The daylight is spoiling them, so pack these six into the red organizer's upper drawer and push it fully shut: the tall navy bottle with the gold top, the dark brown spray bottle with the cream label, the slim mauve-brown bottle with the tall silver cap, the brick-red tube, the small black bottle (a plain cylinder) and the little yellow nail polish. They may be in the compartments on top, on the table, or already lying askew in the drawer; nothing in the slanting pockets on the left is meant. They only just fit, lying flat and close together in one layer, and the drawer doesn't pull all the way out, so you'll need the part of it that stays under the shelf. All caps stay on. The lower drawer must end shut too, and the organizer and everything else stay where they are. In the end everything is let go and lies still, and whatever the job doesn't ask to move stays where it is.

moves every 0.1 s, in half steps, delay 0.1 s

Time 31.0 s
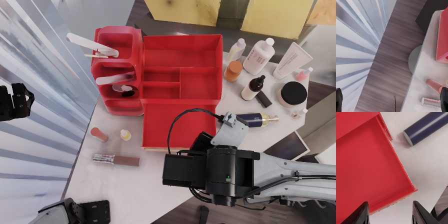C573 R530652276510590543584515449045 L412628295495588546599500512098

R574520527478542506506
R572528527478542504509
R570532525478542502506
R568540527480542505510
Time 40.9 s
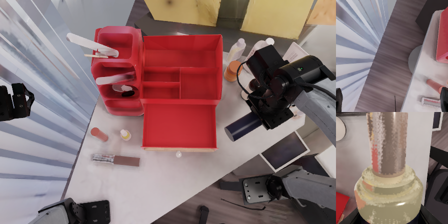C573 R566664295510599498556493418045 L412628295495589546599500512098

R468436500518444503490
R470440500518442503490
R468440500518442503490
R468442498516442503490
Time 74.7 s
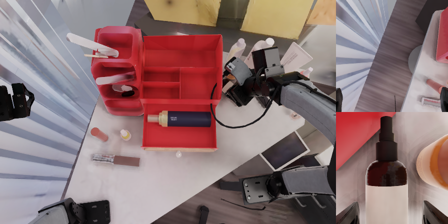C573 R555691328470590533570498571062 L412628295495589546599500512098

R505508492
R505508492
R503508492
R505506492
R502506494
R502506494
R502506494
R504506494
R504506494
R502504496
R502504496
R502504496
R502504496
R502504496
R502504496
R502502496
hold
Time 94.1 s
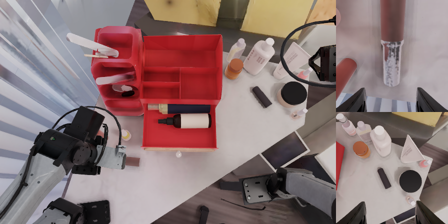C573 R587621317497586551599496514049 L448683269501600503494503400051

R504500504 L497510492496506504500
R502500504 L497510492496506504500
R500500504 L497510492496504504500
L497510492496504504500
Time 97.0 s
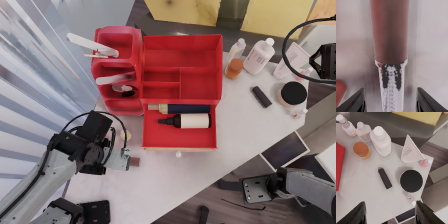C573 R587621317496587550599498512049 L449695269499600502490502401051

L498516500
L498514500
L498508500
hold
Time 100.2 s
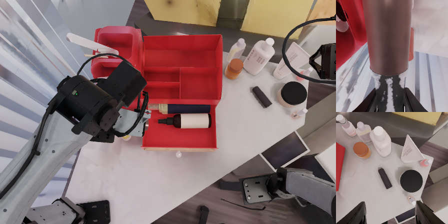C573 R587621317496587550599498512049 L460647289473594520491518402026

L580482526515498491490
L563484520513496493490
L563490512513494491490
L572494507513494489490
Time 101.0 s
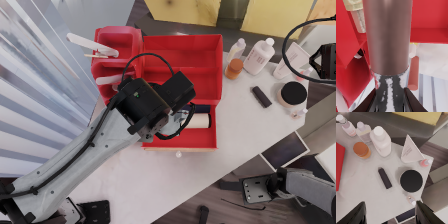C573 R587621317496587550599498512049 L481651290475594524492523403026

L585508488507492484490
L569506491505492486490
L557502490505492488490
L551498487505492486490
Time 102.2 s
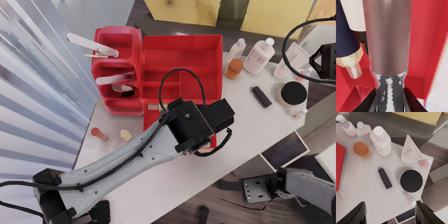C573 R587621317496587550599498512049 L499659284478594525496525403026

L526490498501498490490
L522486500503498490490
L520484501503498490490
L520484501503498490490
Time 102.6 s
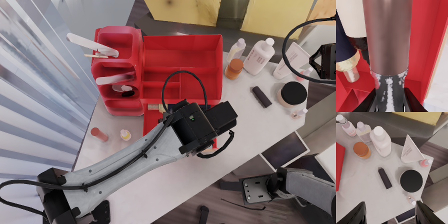C573 R587621317496587550599498512049 L500660283478594525497525403026

L520484501503498490490
L518484501503500490490
L518484501503500492490
L518484501503500492490
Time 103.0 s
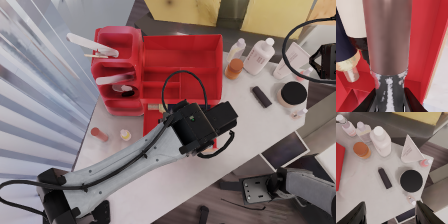C573 R587621317496587550599498512049 L500660283478594525498525403026

L518484501503500492490
L516484501503500492490
L516484503503500492490
L512488501500500494490
L510490501
L510490501
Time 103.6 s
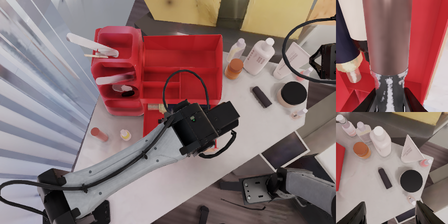C573 R587621317496587550599498512049 L501659283480594526498526403026

L508490501
L508490501
L508490501
L506490500
L506492498
L506492498
L506492498
L506492498
L506492498
L506492498
L506492500
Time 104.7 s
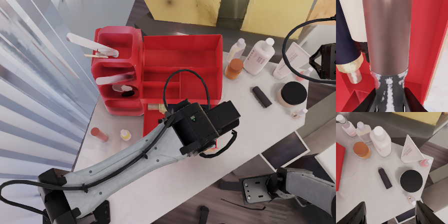C573 R587621317496587550599498512049 L502658283481595526498526403026

L504494500
hold
hold
hold
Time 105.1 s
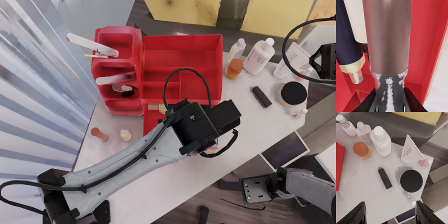C573 R587621317496587550599498512049 L503658284482595526499526404026

L500514502496500496490
L500530504495502492490
L494546506491502491490
L482550501486504493490
L478542502487504489490
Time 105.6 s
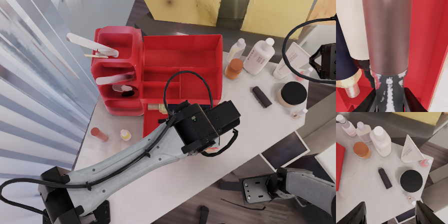C573 R587621317496587550599498512049 L505665285485596523500524403026

L480536501487506487490
L482526501489508485490
L484522503489508485490
L484508501493506489490
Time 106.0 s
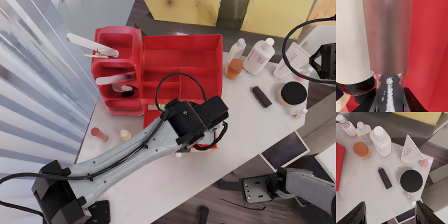C573 R587621317496587550599498512049 L504672286492598518500518402026

L484504503495506492490
L488504505497504490490
L485506507497504490490
L484500505496502494490
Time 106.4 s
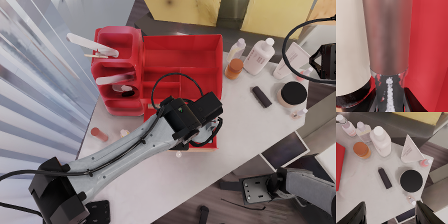C573 R587621317496587550599498512049 L505675287496599515499515401026

L483496507
L485496511
L487498517
L487498519500502496490
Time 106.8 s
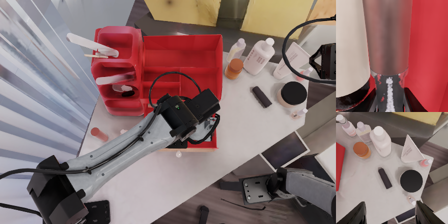C573 R587621317496587550599498512049 L504675288497599514499514401026

L489498517
L491496513
L493496508
L493496508
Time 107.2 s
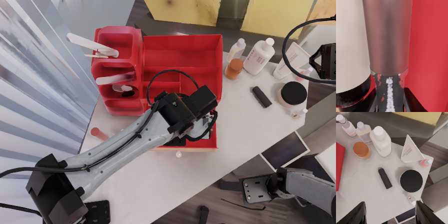C573 R587621317496587550599498512049 L503675289497599514499514401026

L493498508
L493498508
L493496508
L493496508
L493498508
L493498508
L493498508
L493498508
L493498508
L494498504
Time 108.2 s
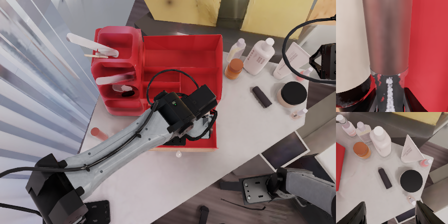C573 R587621317496587550599498512049 L503675290498599514499514401026

L494498502
L494498500
L494498500
L494498500
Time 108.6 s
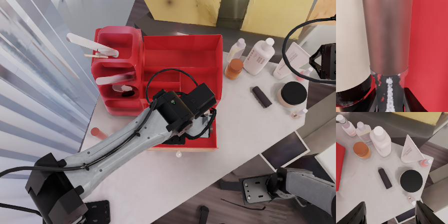C573 R587621317496587550599498512049 L503675290499599513498513401026

L494498500
L494498500
L494498498
L496496498
L498494498
L498494498
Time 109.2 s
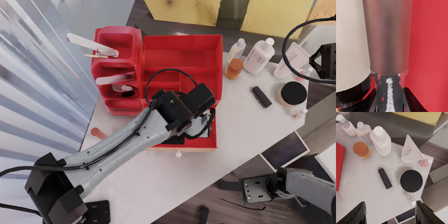C573 R587621317496587550599498512049 L503676290499599513498513401026

L498494498
L498494498
L498494498
L498494498502500500514
L498496498502500500508
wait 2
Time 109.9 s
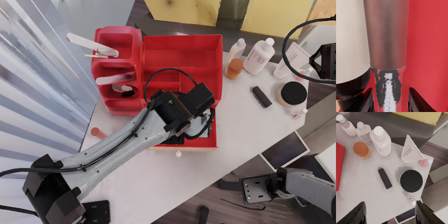C573 R587621317496587550599498512049 L503674290500599514499514401033

L498506498
L498506500
L500504500
L500470494
L499436488
L482410497497500488500
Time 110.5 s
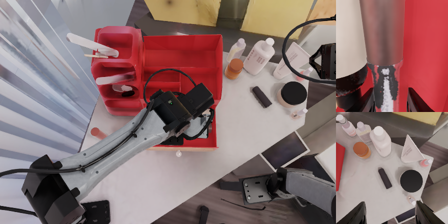C573 R587621317496587550599498512049 L500672288495599511498510401033

L467398514498498470500
L445414514497496462500
L437434512495498462500
L436460500488502465500
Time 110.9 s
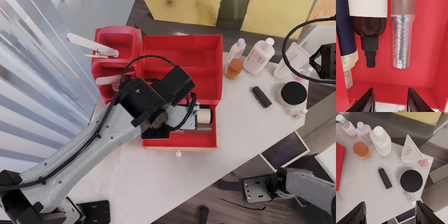C573 R587621317496587550599498512049 L491657291511598514506513401033

L436486494486504467509
L436496494488502465509
L435494489492502465505
L463494487494506474500
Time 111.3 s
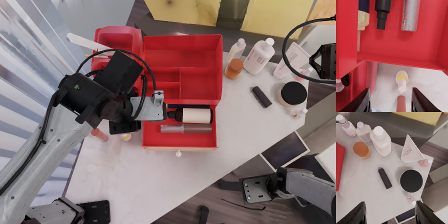C573 R587621317496587550599498512049 L476655292526596511513508401042

L465500488496504472507
L457510487496500468507
L441512488496496468500
L443512484500496464507
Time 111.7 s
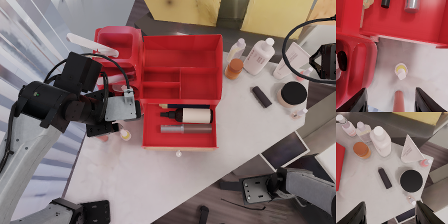C573 R587621317496587550599498512049 L465655291537592513520506402048

L447516482505496460507
L461516483504498464500
L465520482507496460505
L463526481509492457505
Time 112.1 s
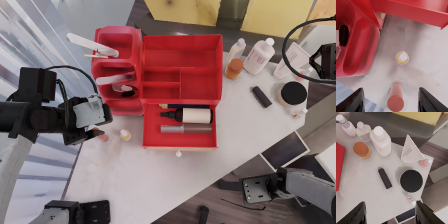C573 R587621317496587550599498512049 L454659289549585520530505405057

L477520482506496464500
L485516485511496463500
L485518489515494459500
L491514489512494465500
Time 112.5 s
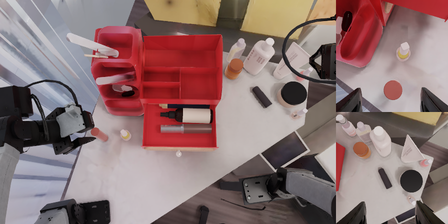C573 R587621317496587550599498512049 L446665285560575528540503408059

L497510490514494465500
L497508492517492463500
L497508492514492465500
L500506494514492465500
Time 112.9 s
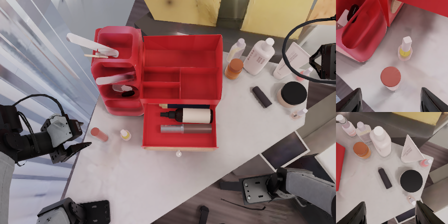C573 R587621317496587550599498512049 L443669283567565537547501412059

L502502498516492467500
L502502498514490469500
L504498498514492473500
L504498498512492471500
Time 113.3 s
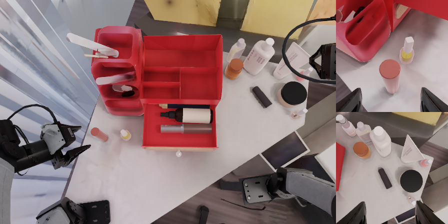C573 R587621317496587550599498512049 L442671282571555545553501415059

L502498498514490469500
L502498498514488467500
L504498500512490471500
L506494502510494477500
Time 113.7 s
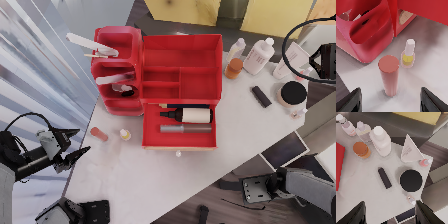C573 R587621317496587550599498512049 L441672281572545553559499419059

L506490504505498482500
L504490504503500486500
L504492504503500488500
L502494506503500488500
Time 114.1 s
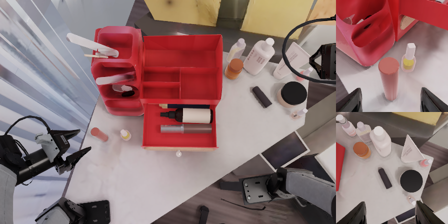C573 R587621317496587550599498512049 L441672281573542554560500420059

L502494504501500488500
L504494504501500488500
L502492504501500490500
L504492504501498488500
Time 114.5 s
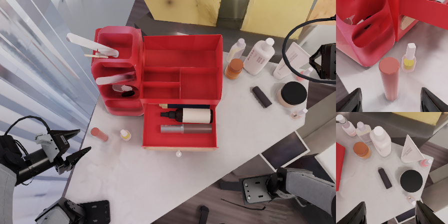C573 R587621317496587550599498512049 L441672281573541554559500420059

L502492504501498490500
L504492504499498488500
L504492504499500488500
L504492504499500488500
L504492504501498488500
L502492504501498490500
L504494504499500488500
L504494504499500488500
L504492504499498488500
L504492504501498488500
L504492504499498488500
L504492504499500490500
L504494504499500490500
L504494504501500490500
L504492504499498490500
L504492504499498488500
L504494502499500490500
L504494502501500490500
L513504513501500490500
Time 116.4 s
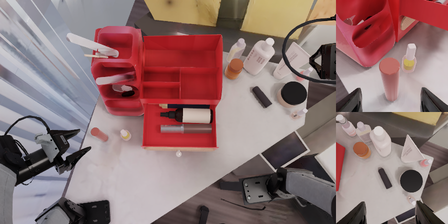C573 R587621317496587550599498512049 L441672281573541554560500420059

L523514522501500490500
L525510514493498483500
L532508508485498479500
L531510510487498481500
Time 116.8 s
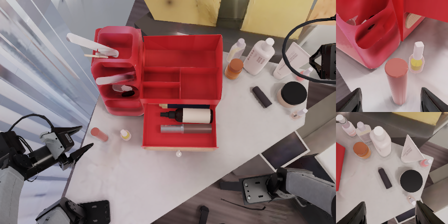C573 R587621317496587550599498512049 L442675285572541557560507420059

L533510510487498481500
L526508502483498481500
L524508500483498483500
L522510504487500487500
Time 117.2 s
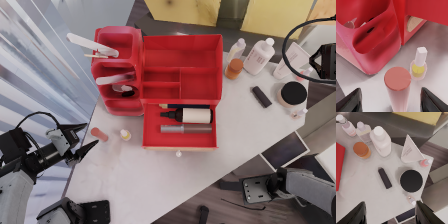C573 R587621317496587550599498512049 L445676287572539557561505421059

L524512504487500489500
L522512504487500489500
L522514504487500489500
L520512501487500489500
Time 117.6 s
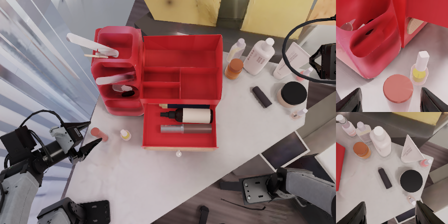C573 R587621317496587550599498512049 L448677288573538557560505420059

L516512497487500489500
L510510497489500491500
L508508497490500493500
L508506497492502493500
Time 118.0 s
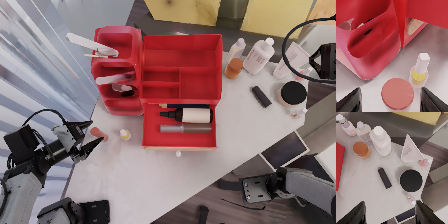C573 R587621317496587550599498512049 L448678289573538557561502421059

L510506495492502493500
L510506495492504495500
L510506497494504496500
L508504497494504496500
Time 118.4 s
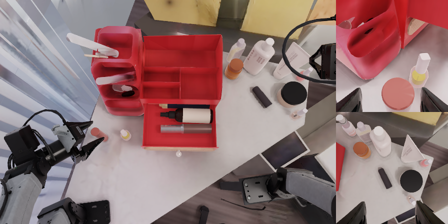C573 R587621317496587550599498512049 L449678289573538557562501421059

L508504497494502496500
L508504497494502496500
L508504497494502496500
L508504497494504494500
L508504497494504494500
L508504497494504494500
L508504497494504494500
L508504497494504494500
L508504497494504494500
L508504497494504494500
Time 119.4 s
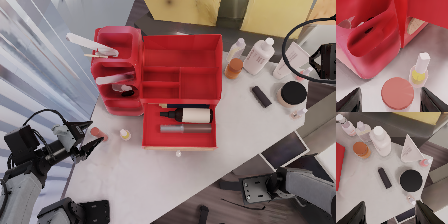C573 R587621317496587550599498512049 L448678289572539557562500421059

L508502497496504496500
L508498499
L506496500
L504496500
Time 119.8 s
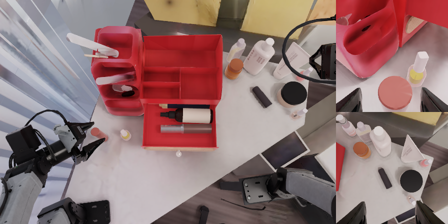C573 R587621317496587550599498512049 L449679288573539556561498421059

L504496500
L504496500
L504496500
L502496500500502496495
L502496500500502496495
L502496500500500498490
L502496502500500498490
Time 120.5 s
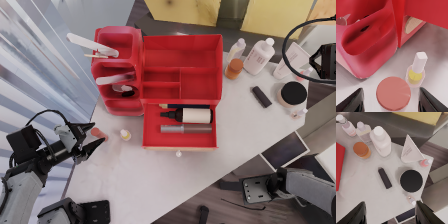C573 R587621317496587550599498512049 L449679288574539555561497421051

L502496502500500498490
L502496502500500498490
L500496502500500500490
L500496500502500500490
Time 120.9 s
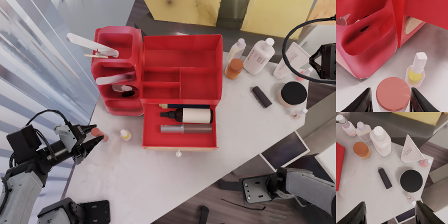C573 R587621317496587550599498512049 L450679288574539555561497421035

L500496502502500500490
L500496502500500500490
L500496500500500500490
L500496502502500500490
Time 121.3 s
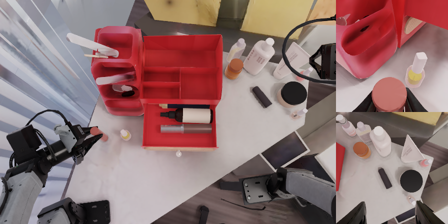C573 R587621317496587550599498512049 L450679288574539555561497421025

L500496502502500500495
L500496502502500500495
L500458502500500500495
L500420502502500500505
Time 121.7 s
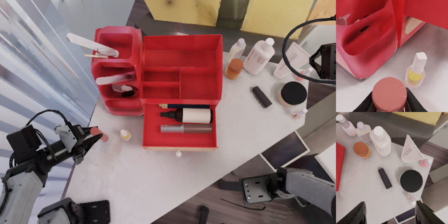C573 R587621317496587550599498512049 L450679287575539554561493421025

L511396515501510510500
L522388528502520522500
L536402527498526530500
L543416523496528536500
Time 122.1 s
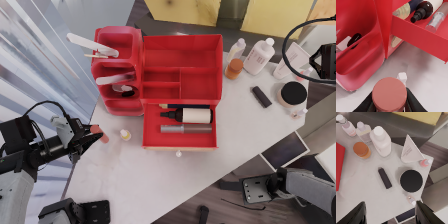C573 R587621317496587550599498512049 L456663287578546542552490415025

L549424517493528538500
L553424514493528540500
L563420510495526540500
L569418511495524542500
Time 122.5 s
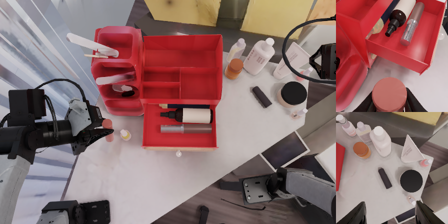C573 R587621317496587550599498512049 L468650285576562521534490406025

L569432511495518538500
L563448514498512534500
L559458512496508530500
L537470515498500522500
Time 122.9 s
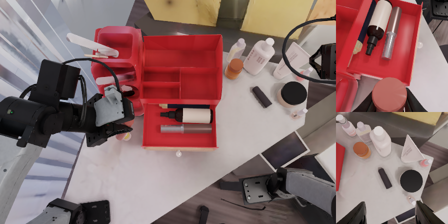C573 R587621317496587550599498512049 L481641284566575505520489403025

L543482515500502522500
L553490510496506524500
L566492509496510524500
L563508512496510526500
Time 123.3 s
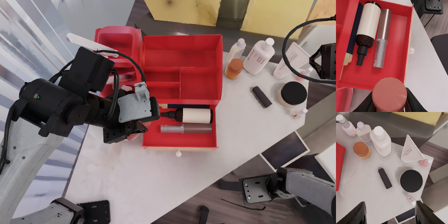C573 R587621317496587550599498512049 L491640283558582496513487402025

L555516512498510524500
L547520511498510522500
L529512512501506516500
L521510513503506512500
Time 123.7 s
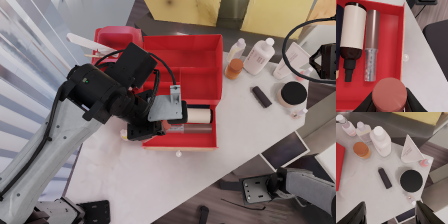C573 R587621317496587550599498512049 L500645282547587487506482402025

L517508511503506512500
L519510509503506510500
L517510509503506510500
L513508511503506508500
